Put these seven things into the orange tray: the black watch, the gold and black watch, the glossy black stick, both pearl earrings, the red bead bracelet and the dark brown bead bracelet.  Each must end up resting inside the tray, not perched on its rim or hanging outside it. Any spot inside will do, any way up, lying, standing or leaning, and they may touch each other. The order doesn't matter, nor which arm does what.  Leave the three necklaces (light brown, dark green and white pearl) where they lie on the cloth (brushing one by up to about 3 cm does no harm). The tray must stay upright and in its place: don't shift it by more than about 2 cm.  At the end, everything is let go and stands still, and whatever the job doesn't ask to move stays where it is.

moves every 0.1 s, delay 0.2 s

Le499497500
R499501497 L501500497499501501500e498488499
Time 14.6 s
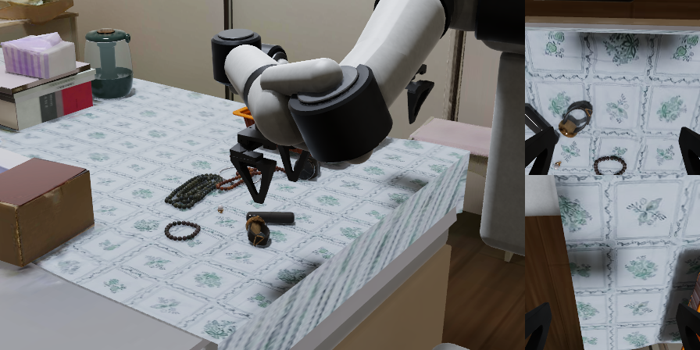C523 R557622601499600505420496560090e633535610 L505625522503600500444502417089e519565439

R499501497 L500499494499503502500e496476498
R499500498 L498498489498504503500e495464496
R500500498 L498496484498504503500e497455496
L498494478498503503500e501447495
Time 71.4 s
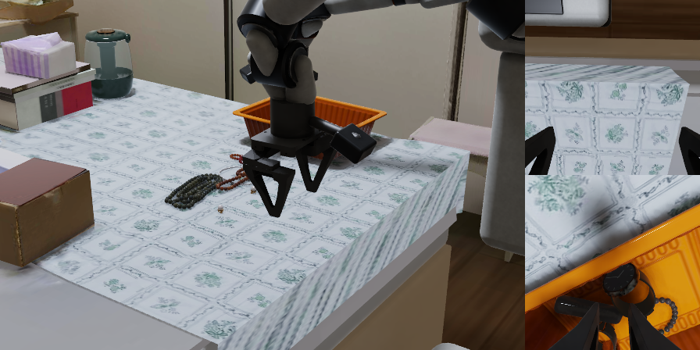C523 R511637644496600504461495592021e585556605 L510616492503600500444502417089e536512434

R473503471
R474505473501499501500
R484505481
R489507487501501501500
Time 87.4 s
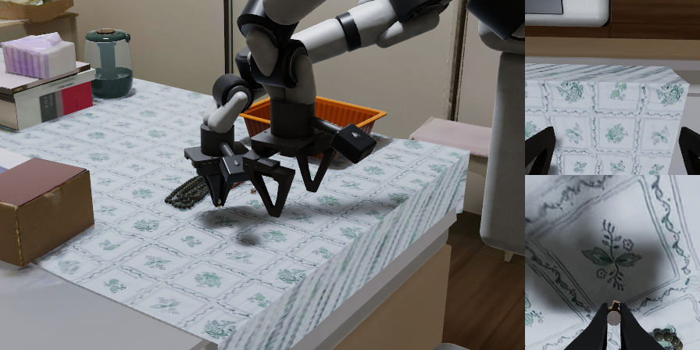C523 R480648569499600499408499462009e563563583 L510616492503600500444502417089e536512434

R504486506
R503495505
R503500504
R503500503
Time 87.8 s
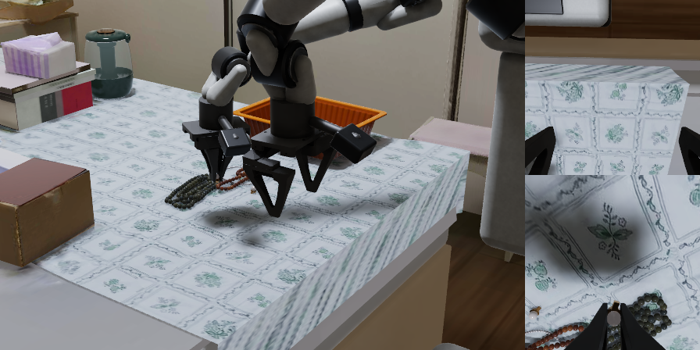C523 R480641570499600500408499462009e564559587 L510616492503600500444502417089e536512434

R503500503
R503500503
R502500503
R501499502
hold
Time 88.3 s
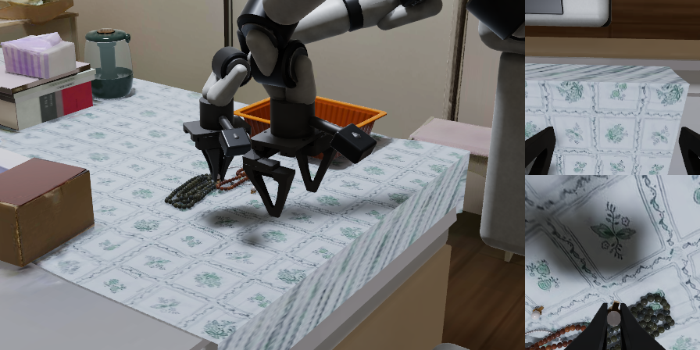C523 R480641571500600500407500462009e565559587 L510616492503600500444502417089e536512434

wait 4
R502496504
R505492508
R510491520500504500500
R515493529500508500500
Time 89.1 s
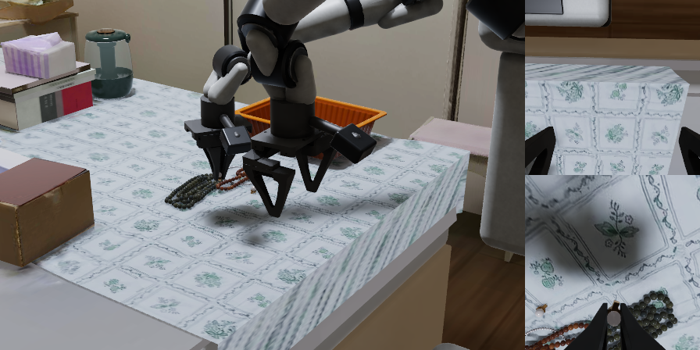C523 R481639572500600500407500462009e566558589 L510616492503600500444502417089e536512434

R518496536501509499500
R518498537501509500500
R517498534501510500500
R517499533500510500500
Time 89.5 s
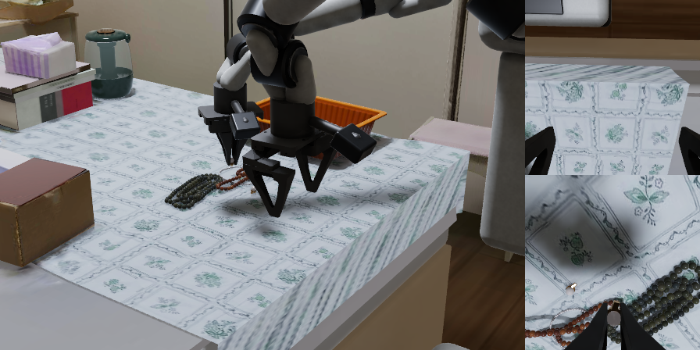C523 R488637584501600500404501473009e572555595 L510616492503600500444502417089e536512434

R517499533500510501500
R516499533500510502500
R516499533500511501500
R516500533500511501500
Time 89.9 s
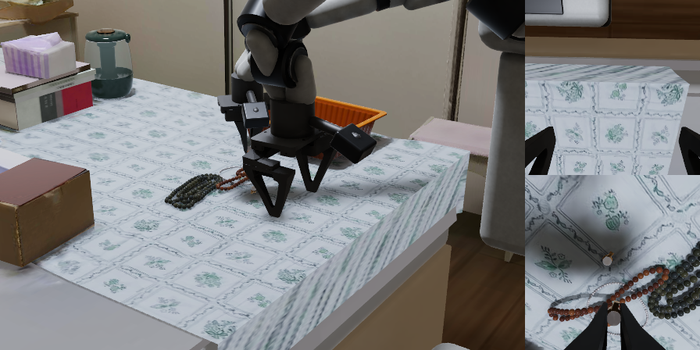C523 R495637596501600500401501487009e579553601 L510616492503600500444502417089e536512434

R515499533500511501500
R515499532500511501500
R515498533500512502500
R514498533500512502500
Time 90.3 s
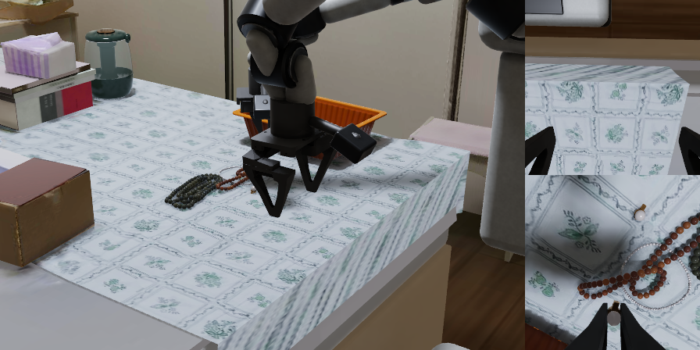C523 R503637609502600500400502502009e586551605 L510616492503600500444502417089e536512434

R515499533500512501500
R515500532500512501500
R516501533501512501500
R517502535501512501500
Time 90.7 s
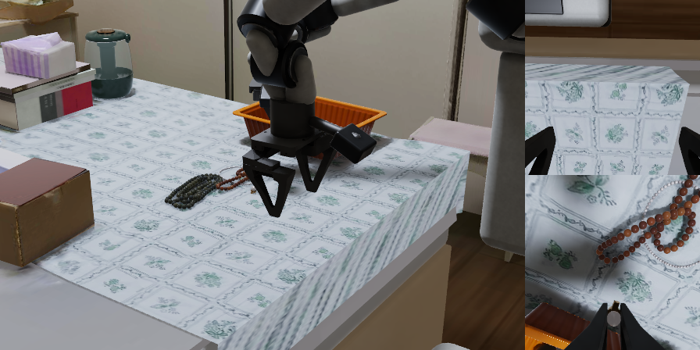C523 R509636621501600500402501517009e591550608 L510616492503600500444502417089e536512434

R518502535500512501500
R517502534500512501500
R517502534500512501500
R517503533500511501500
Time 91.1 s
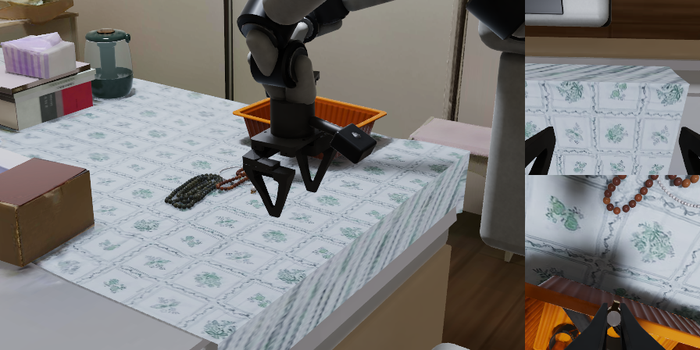C523 R515636634501600501406501533009e595549609 L510616492503600500444502417089e536512434

R518505533500511501500
R518506533500511501500
R518509532500510501500
R517511531500510501500
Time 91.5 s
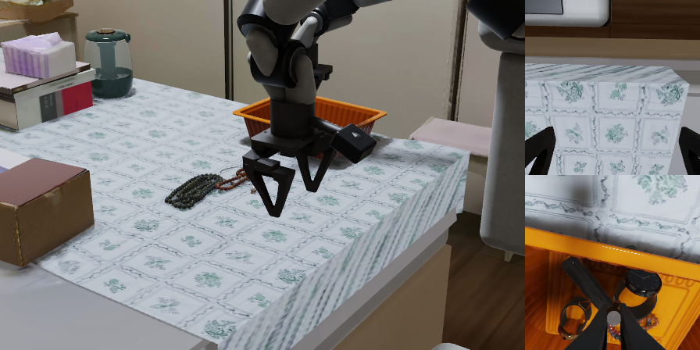C523 R522636647501600500412501547009e597550611 L510616492503600500444502417089e536512434

R516516529500509500500
R514519525500507500500
R506516513500503501500
R500517504500501501500
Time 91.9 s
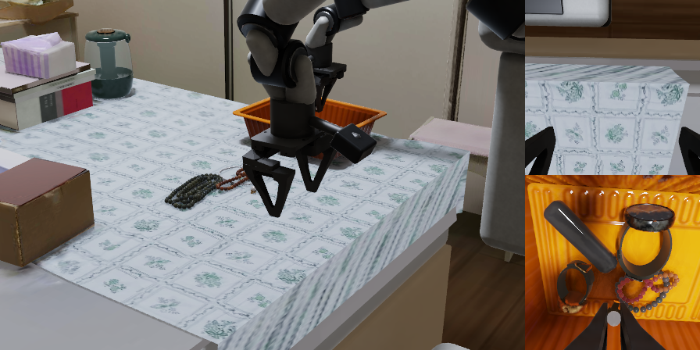C523 R531640660502600501420501560009e597552611 L510616492503600500444502417089e536512434

R499517505
R501518506500500501500
R502517503
R500513501500500500500
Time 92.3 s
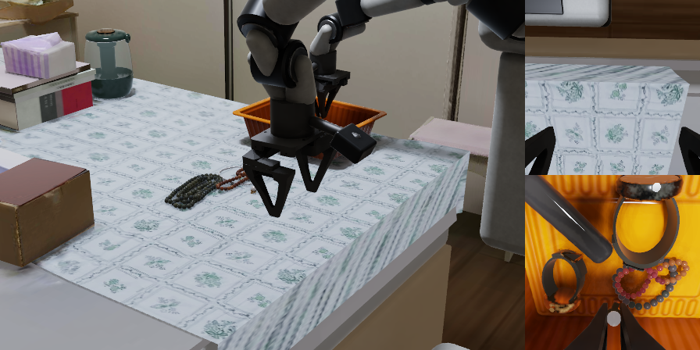C523 R532645663501600500421501562009e594555610 L510616492503600500444502417089e536512434

R497511500
R496509499
R497510498e499509499
R498510498e500509499
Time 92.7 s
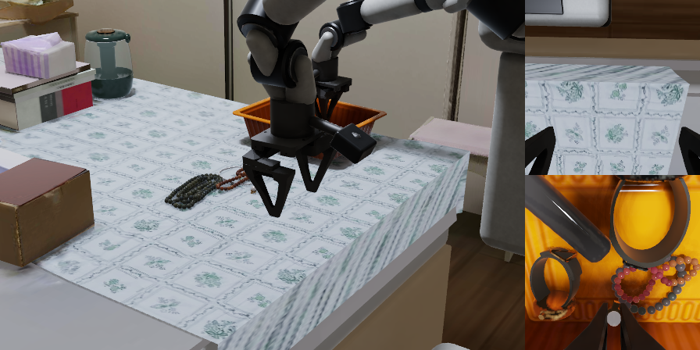C523 R532648664501600500422501563009e592558609 L510616492503600500444502417089e536512434

R500511497
R498510497
R497507497
R499506497500499500513
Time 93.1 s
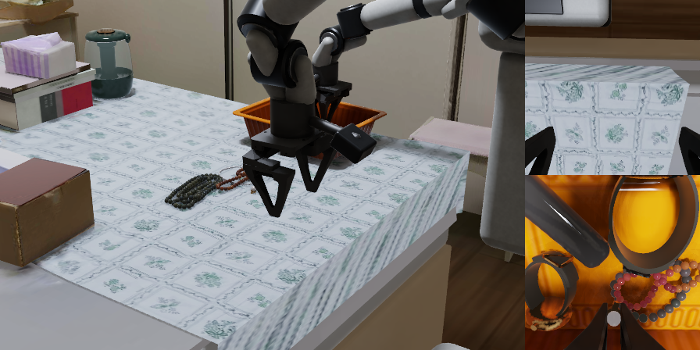C523 R532651665501600500422500562009e592560609 L510616492503600500444502417089e536512434

R499505497500499500513
R499504498500499501509
R498503498
R499504498
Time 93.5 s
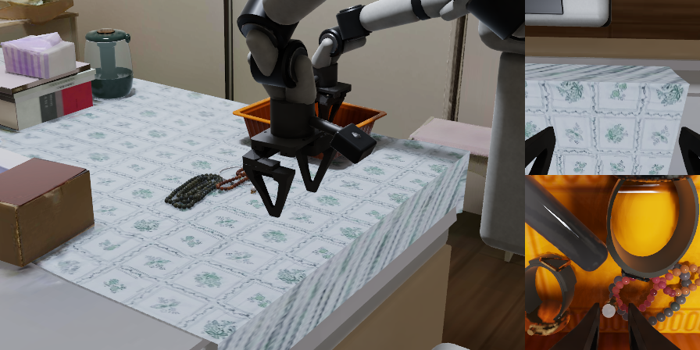C523 R532651665501600500422501562021e591561608 L510616492503600500444502417089e536512434

R499503498
hold
hold
hold
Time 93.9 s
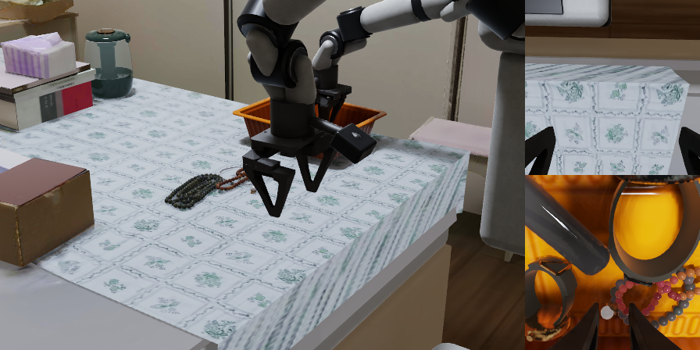C523 R532652664501600500422500562021e591561608 L510616492503600500444502417089e536512434

hold
hold
R499494499
R499487498
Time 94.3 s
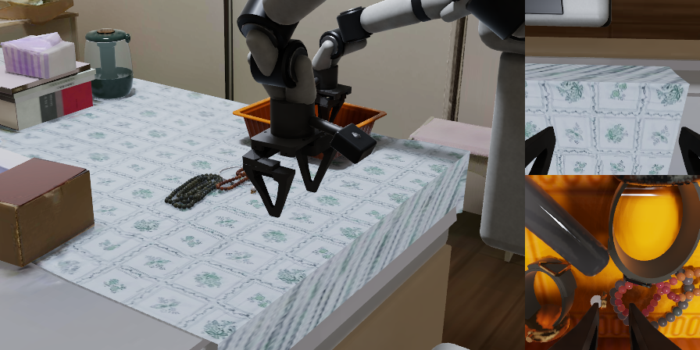C523 R532652664500600500421500562021e592561608 L510616492503600500444502417089e536512434

R496476494
R495465495501500500500
R491466488501497500500
R490473481501496499500
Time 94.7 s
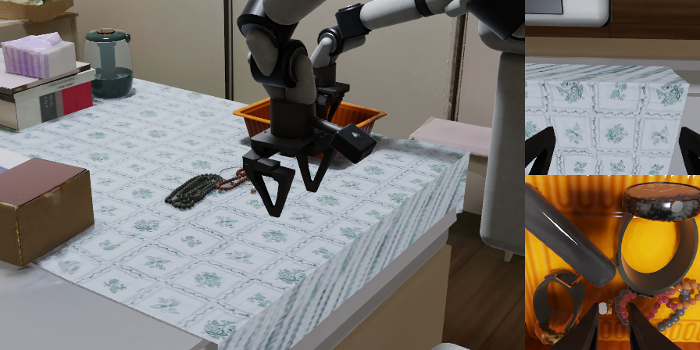C523 R530646660500600500420500560021e595557610 L510616492503600500444502417089e536512434

R489482475500495499500
R487485473500494499500
R487488473500494499500
R486490472500494500500
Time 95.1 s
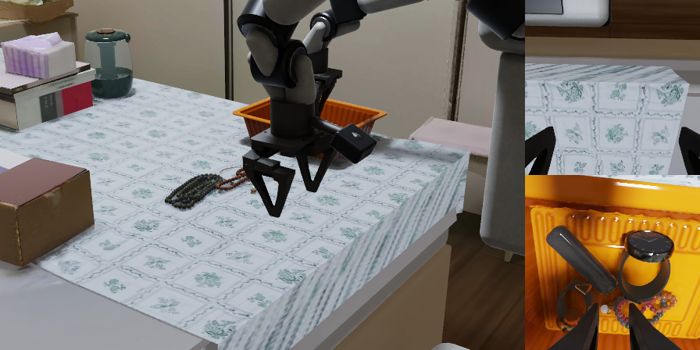C523 R524639650500600501415499553021e598552611 L510616492503600500444502417089e536512434

R486494471500494500500
R485495471500494499500
R484496470500494499500
R481496467500492500500
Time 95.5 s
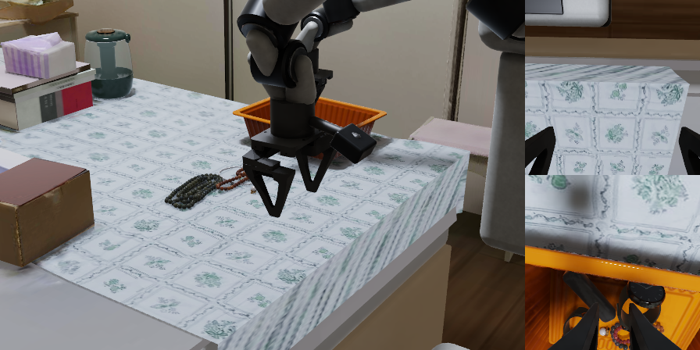C523 R519638639500600501411500545021e597551610 L510616492503600500444502417089e536512434

R481496466500491500500
R483497469501492500500
R483497469501493499500
R482497468501492499500
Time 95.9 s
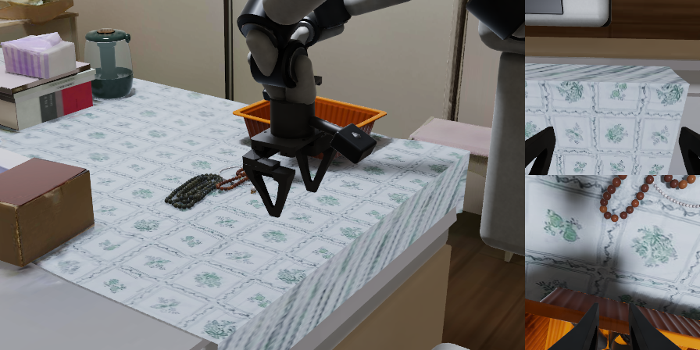C523 R513637626499600500406500535021e594551609 L510616492503600500444502417089e536512434

R482497467500492500500
R482497468501492500500
R483499469501493499500
R483500468501492499500
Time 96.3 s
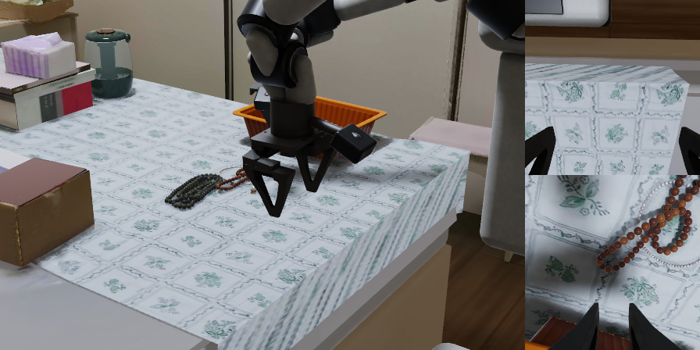C523 R506638613499600500403499524021e590552607 L510616492503600500444502417089e536512434

R482503468501493500500
R485506471501494499500
R490504482500496499500
R495508487500497499500
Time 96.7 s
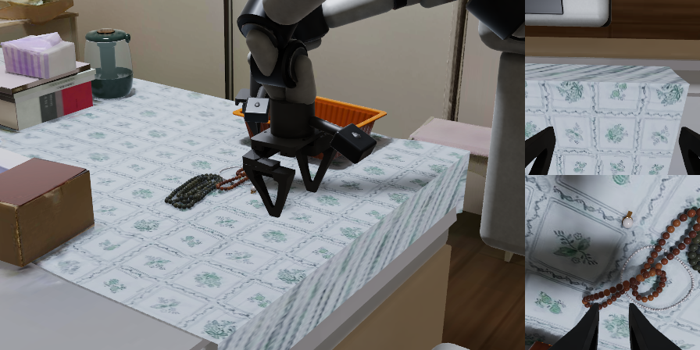C523 R499638601499600500401499514021e584554604 L510616492503600500444502417089e536512434

R496511489501497499500
R496512490
R495509486500497499500
R496505492
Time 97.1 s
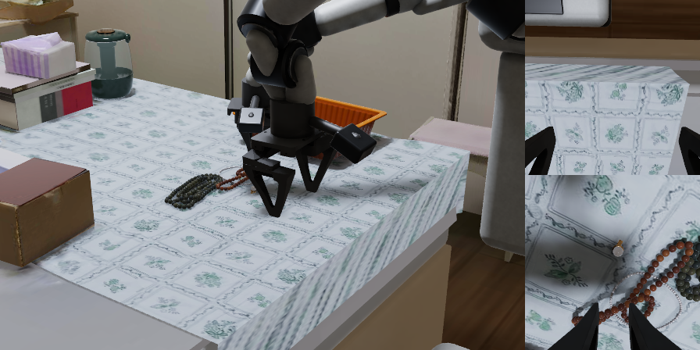C523 R497642596500600500401500511021e581556602 L510616492503600500444502417089e536512434

R498506497
R500507499
R500508499
R499507499501499500500
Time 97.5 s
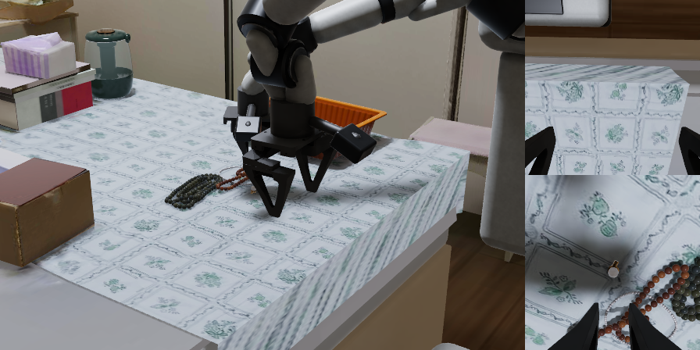C523 R496644594500600500400500509021e579558600 L510616492503600500444502417089e536512434

R499506499
R499506498
R499506499
R499504499
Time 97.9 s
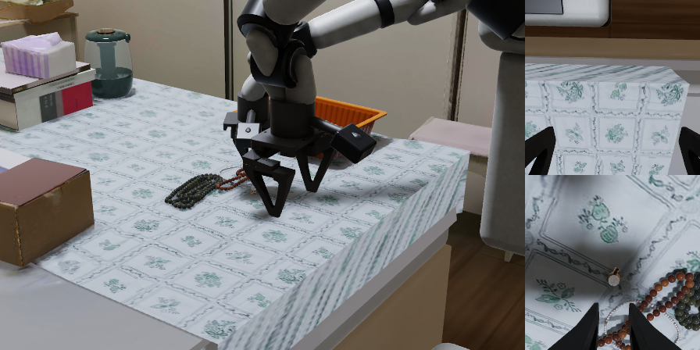C523 R495646593500600500400500509021e579559599 L510616492503600500444502417089e536512434

R499502500
hold
hold
hold
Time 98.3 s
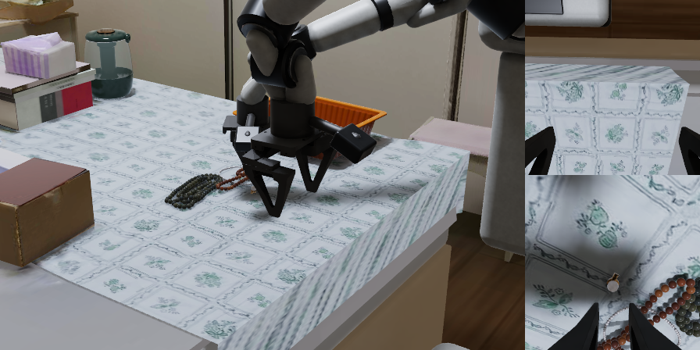C523 R495647593500600500400500508021e578560599 L510616492503600500444502417089e536512434

R500507501500501500500
R500513500500503500500
R501519499500504500500
R500520498500505500500
R500515499500503500500
